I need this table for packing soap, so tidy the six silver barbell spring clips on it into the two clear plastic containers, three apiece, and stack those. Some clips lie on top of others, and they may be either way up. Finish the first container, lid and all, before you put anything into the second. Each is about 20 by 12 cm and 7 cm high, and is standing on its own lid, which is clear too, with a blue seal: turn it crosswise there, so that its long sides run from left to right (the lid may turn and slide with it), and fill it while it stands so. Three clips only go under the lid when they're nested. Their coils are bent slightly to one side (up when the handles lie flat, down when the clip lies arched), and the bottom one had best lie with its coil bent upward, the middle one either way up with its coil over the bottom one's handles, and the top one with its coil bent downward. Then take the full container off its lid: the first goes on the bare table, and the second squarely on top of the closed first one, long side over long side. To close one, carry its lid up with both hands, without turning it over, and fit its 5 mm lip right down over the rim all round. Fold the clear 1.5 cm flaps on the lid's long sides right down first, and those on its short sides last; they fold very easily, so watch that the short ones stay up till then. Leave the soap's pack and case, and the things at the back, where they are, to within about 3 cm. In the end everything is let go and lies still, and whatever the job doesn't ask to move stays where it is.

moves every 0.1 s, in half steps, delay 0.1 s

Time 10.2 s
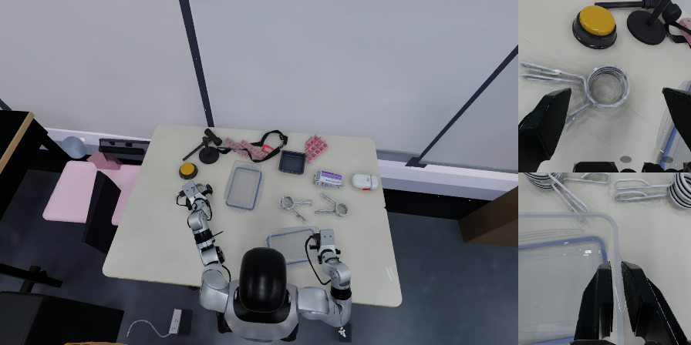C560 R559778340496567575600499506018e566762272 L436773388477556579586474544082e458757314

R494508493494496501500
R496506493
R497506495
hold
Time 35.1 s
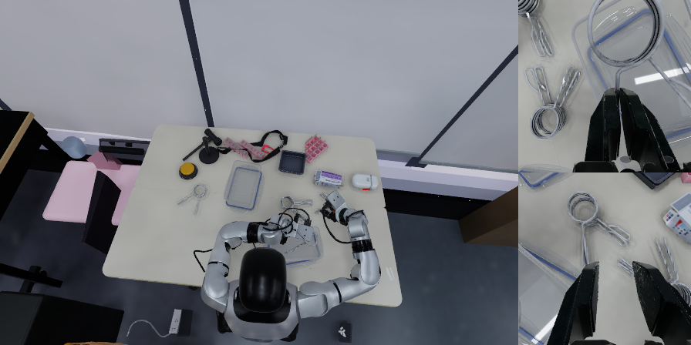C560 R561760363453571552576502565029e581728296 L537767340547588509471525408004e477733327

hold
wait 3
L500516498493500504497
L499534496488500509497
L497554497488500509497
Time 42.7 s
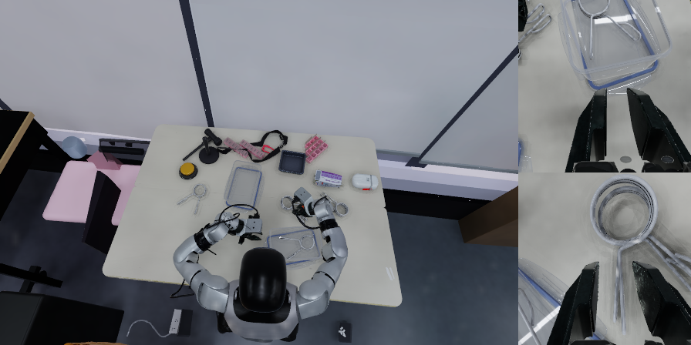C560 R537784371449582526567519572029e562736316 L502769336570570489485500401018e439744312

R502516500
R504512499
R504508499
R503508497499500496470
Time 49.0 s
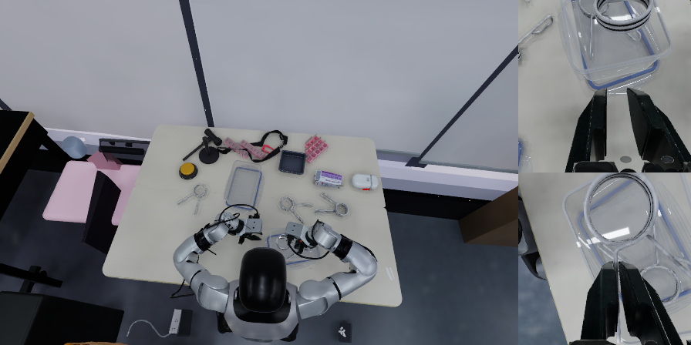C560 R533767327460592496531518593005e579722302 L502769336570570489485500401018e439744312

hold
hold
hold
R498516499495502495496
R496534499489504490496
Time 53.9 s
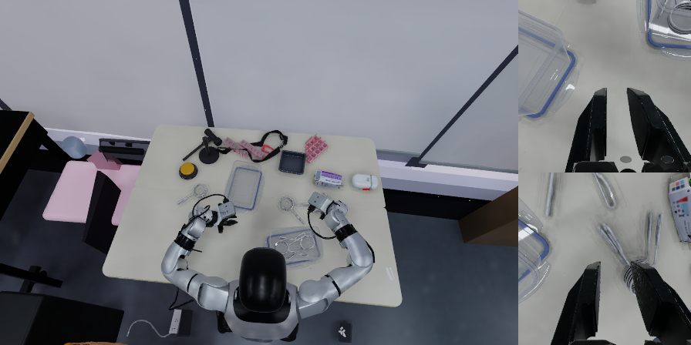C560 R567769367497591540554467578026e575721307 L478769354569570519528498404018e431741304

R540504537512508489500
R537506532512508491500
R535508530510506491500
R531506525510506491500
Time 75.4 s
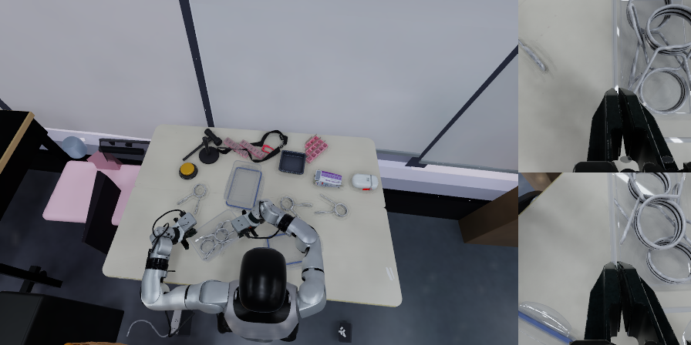C560 R480774338449576460441502581002e538733324 L438774343550579536563496422002e422735281

R494512508 L487512505
R498512507 L491512506505502503499
R497510505 L493510506
R499506504 L493506504
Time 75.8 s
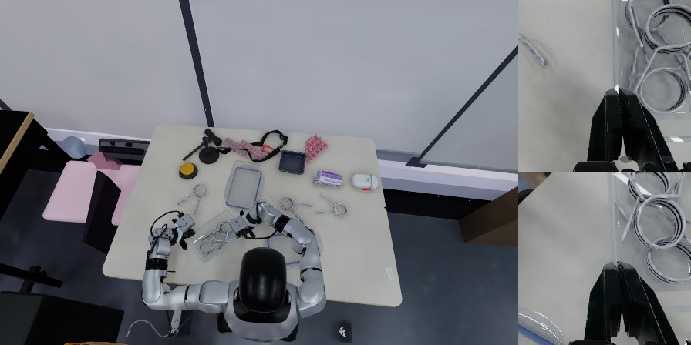C560 R478777338449577461441502580002e535734324 L437777343550579536562496422002e423736282

R499506504 L493506504
R499508504 L495508505
R501508504 L495508505
R501504504 L496506501
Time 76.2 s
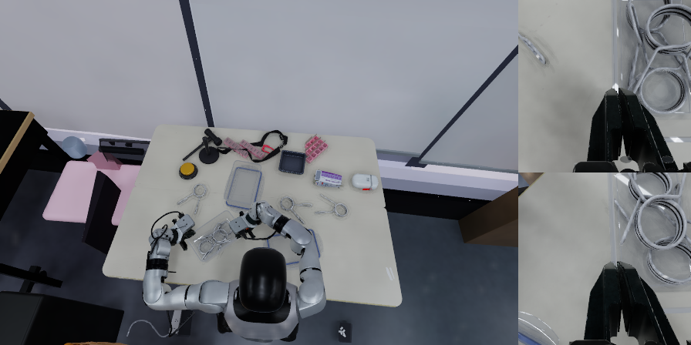C560 R478779338449577461441502580002e534735324 L437779344550578537562498422002e423737282

Re497490503 L496504499
R502502501501498498523 L498504499500500500523
R502502501501500498523 L496504499500500500523
R498496500502500500516 L499502496500500500517
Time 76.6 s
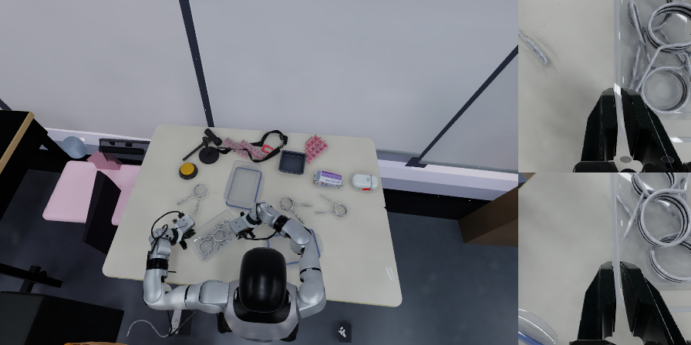C560 R479780339451578461441503580014e534734324 L436779344549579538562499422014e423737282

R496492501
R496492501
R497492503 L502496501
R496494501
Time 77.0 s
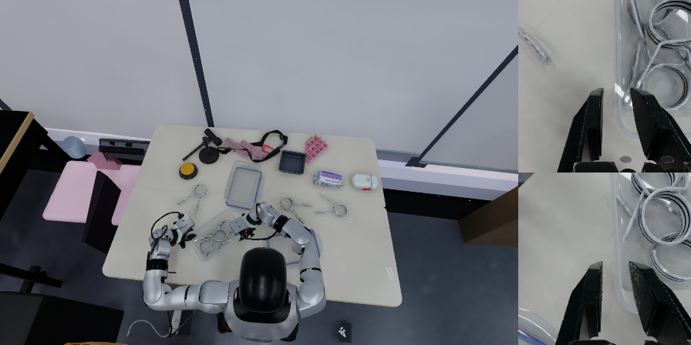C560 R479780339451578461441503581023e534734324 L436780344549579538562499422024e423738282

hold
hold
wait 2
R500474500 L500474500
R502446500 L500448500
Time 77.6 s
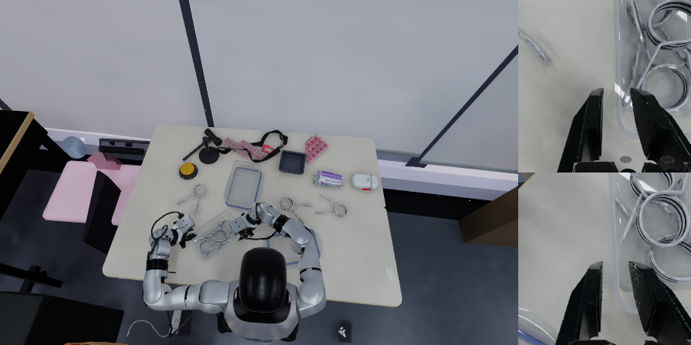C560 R479778339451578462441502580023e536733324 L436779344548579538563499422024e423737282

R528442489501504506500 L527444501499504496500
R550454477503510512500 L553456505498506492500
R549472473503508512500 L555474505496506491500
R544482464503506514500 L559484504494506493500
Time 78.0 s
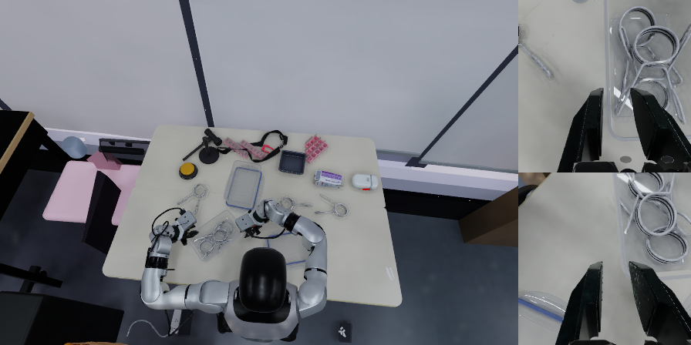C560 R487770338447578467445498583023e547729324 L442770345552578536560497420024e422734283

R553486466504508516500 L566494502494506491500
R570488468506514515500 L579496501494508491500
R542486471505508513500 L557500498492506494500
R543490473507506513500 L559504497492506492500
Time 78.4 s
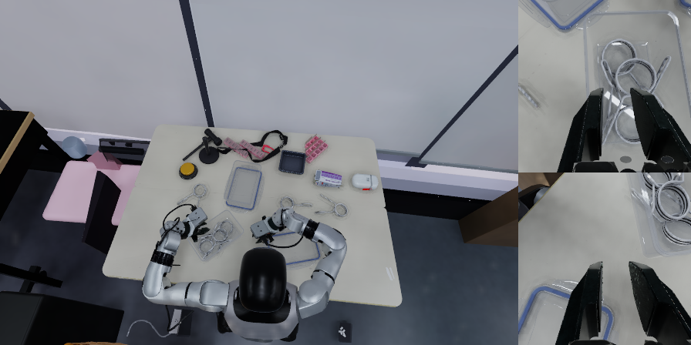C560 R497770333441576472451493587023e561729319 L452768346556576533557494418024e423734287

R551496473508508515500 L566504500492506492500
R571498472508514516500 L581504500491508490500
R543494475508508515500 L559508495490504494500
R542498477508506515505 L556512494490504494500
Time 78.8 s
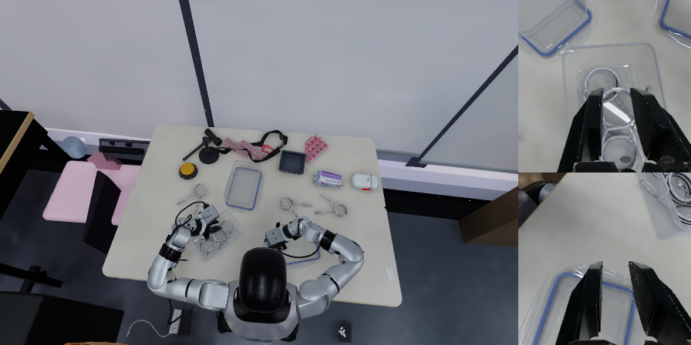C560 R508770329434573479458488590023e573729309 L464767347561574529553490416024e425736293

R549504475510508514505 L564510498492506494500
R572512473510514514500 L581506500492510492500
R546504480511508510500 L557508498492506494500
R545510482511506512500 L557512496491506496500
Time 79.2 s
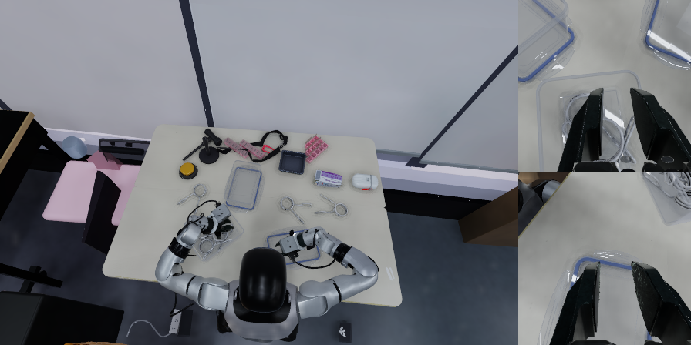C560 R519772324428568488467481592027e581726296 L477767348566571524549485414024e429740300

R550520479509508512500e517494446 L564512498493508496500
R572532473509514512500 L581510500492510492500
R550518485510508508500 L555512498493506496500
R548524488512508507500 L554514501493506496505
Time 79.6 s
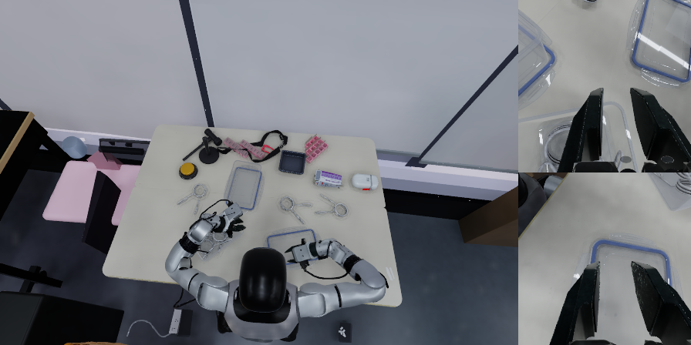C560 R527776320423564494474477594027e584725288 L487768348569569520545481413024e434744306

R551538483509510510500 L561514503495508495505
R567554473506514509500 L579514503494510493500
R550540479506510507500 L554514503497506497500
R527522485 L555518505497506497500
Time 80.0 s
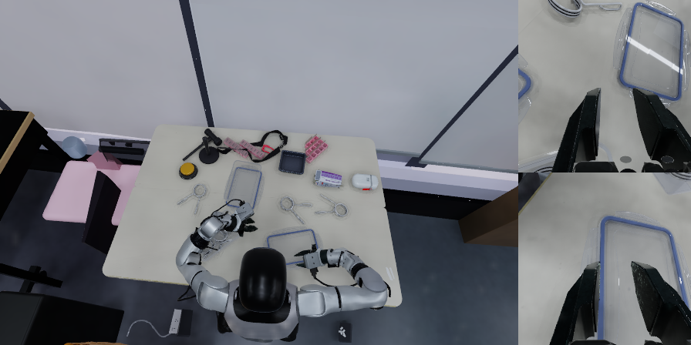C560 R537782318419558505483469593027e584726284 L500770348574566513539475411028e442748312

R510510489 L564520508497508497500
R505508488 L584520507496512493500
R505510486 L553514507499506496500
R505510486 L553520505499506496500
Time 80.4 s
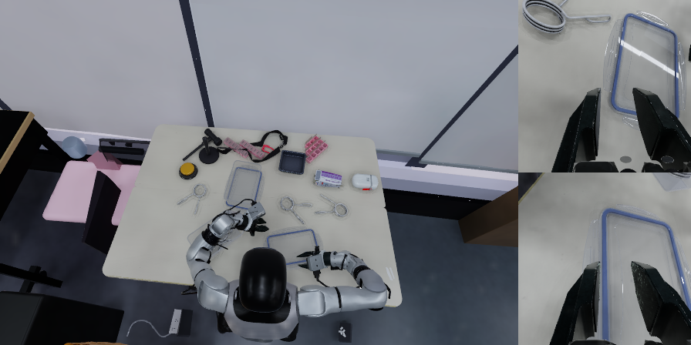C560 R537782318418558506483467593027e584727284 L510774349576564509535471411028e449750315

R505510486495500497500 L564522506501508496500
R504506491 L576526505499512494500
R503504495 L553520505501508496500
R503502497 L542520504501508498500
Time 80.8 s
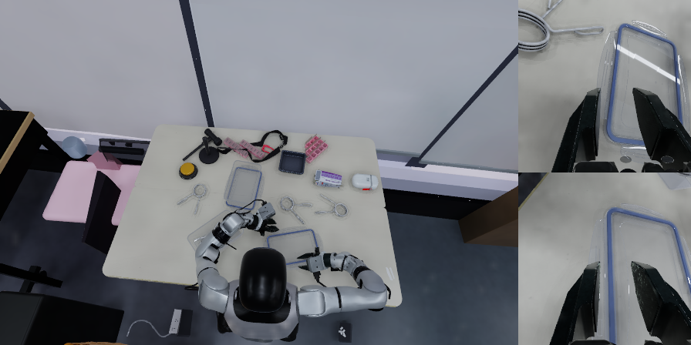C560 R538783316419558505483468593027e584727283 L519777350579562506531468410028e455752317

L540516502501508498500
L542516502501508498500
L535512501501508498500
L531510500501508498500
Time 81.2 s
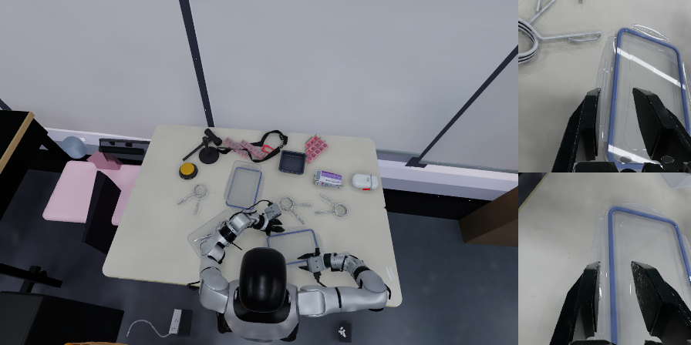C560 R538783316419558505483469593027e584727283 L525781351580560503528467410028e460752318

L527508499501506498500
L524504498503506497500
L524502498504506499500
L524502498504506499500
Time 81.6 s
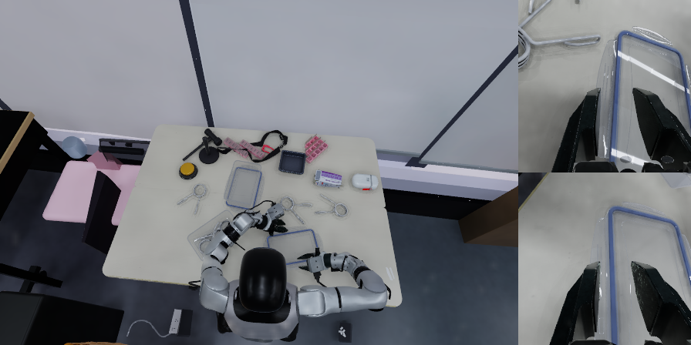C560 R538783316419559505483469593027e584726283 L528783351581559502527466410028e462752318

L523504500504506499500
L520500497504506499500
L514496498504506499500
L512492497504506499500
